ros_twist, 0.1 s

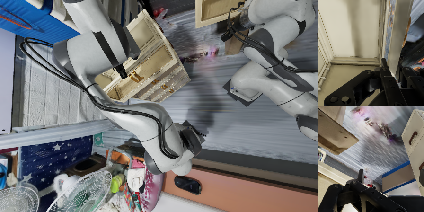R 241 -357 683, 46 -1 -89, -1 100 -1, 88. L 407 176 911, 10 42 -90, -98 22 -1, 14. Camera 5 21 1372, 30 25 -92, -63 -67 -39

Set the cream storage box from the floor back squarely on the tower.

right_twist: {linear: {x: 0.000, y: 0.000, z: 0.000}, angular: {x: 0.00, y: 0.00, z: 0.00}}
right_gripper: {position: 0.088}
left_twist: {linear: {x: 0.008, y: -0.029, z: -0.004}, angular: {x: 0.01, y: -0.01, z: 0.04}}
left_gripper: {position: 0.000}
